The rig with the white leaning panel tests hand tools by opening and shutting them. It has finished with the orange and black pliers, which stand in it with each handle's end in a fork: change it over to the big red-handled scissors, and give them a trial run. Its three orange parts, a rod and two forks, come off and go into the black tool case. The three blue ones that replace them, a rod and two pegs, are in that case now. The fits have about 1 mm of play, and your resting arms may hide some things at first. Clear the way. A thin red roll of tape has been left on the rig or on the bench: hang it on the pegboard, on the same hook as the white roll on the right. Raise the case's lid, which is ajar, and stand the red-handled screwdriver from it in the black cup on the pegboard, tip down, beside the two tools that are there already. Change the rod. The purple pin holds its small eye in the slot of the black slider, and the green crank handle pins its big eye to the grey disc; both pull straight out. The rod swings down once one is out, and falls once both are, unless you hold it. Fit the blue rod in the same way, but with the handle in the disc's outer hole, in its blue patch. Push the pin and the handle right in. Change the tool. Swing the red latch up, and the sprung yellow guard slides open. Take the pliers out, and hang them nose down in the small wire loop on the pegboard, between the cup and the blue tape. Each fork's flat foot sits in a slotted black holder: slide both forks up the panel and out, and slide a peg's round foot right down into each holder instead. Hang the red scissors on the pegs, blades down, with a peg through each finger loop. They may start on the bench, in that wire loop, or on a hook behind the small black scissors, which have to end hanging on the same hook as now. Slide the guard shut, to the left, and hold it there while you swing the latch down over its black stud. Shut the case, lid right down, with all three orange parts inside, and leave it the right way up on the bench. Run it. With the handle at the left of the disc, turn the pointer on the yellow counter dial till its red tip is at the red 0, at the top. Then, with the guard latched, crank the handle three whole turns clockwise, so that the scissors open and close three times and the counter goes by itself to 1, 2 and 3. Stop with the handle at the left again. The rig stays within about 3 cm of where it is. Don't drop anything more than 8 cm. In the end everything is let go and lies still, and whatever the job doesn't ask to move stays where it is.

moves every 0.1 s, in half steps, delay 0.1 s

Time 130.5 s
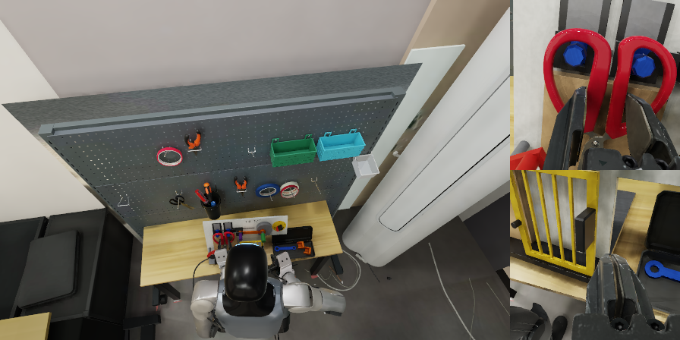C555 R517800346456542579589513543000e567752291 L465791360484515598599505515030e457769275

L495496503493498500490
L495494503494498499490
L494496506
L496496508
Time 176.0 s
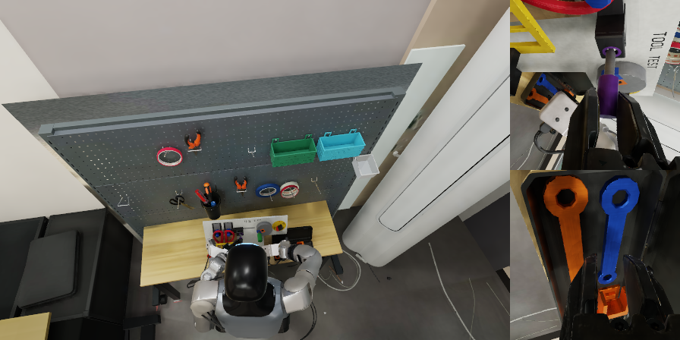C555 R537826360513595529491472596020e549746326 L486781355550549572531413538016e454770279

R511502524506510501500
R511504524506508501500
R512504525506508501500
R514504524504506499500
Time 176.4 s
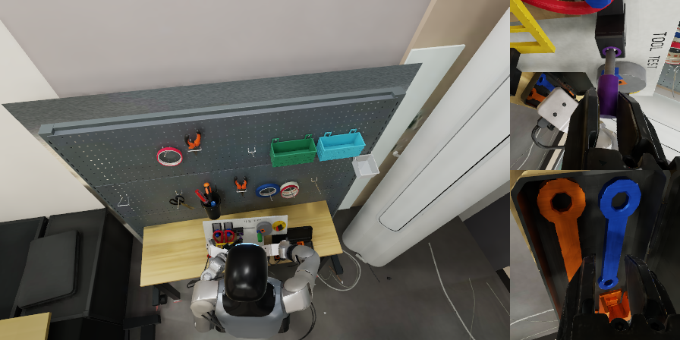C555 R537828361513595529493472596021e548748326 L486781355550549572531413538016e454770279

R511502524504506499500
R514498522504506499500
R515494519504506499500
R514492517504504499500
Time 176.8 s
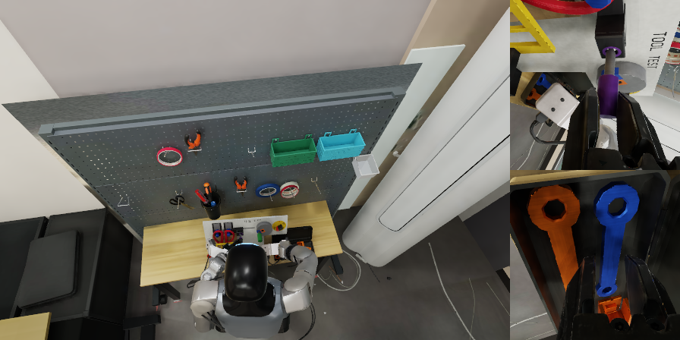C555 R537829362513595529494471596021e546749326 L486781355550549572531413538016e454770279

R514492517504504499500
R514492517504504499500
R514492517504506499500
R513492515503506498500
R513492515503504498500
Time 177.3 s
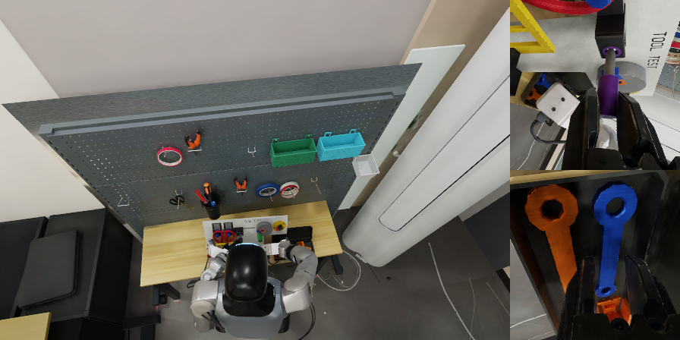C555 R537829362513595529494471596021e546749326 L486781355550549572531413538016e454770279

R513492515503504498500
R514492514504504499500
R514492514504504499500
R513492515504504499500
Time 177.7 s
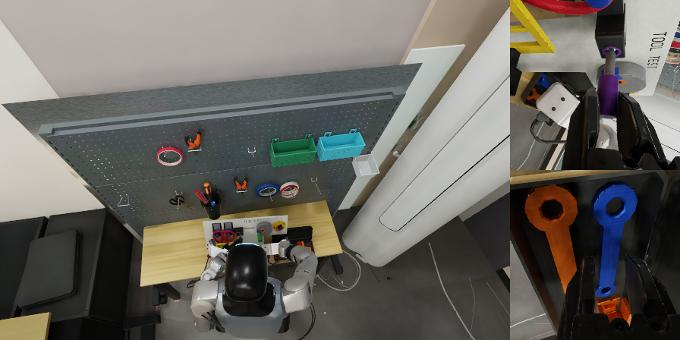C555 R537829362513595529494471596021e546749326 L486781355550549572531413538016e454770279

R516492516503506498500
R518492517503506498500
R514494514499504498500
R514494514494504502500
R516494513489504502500
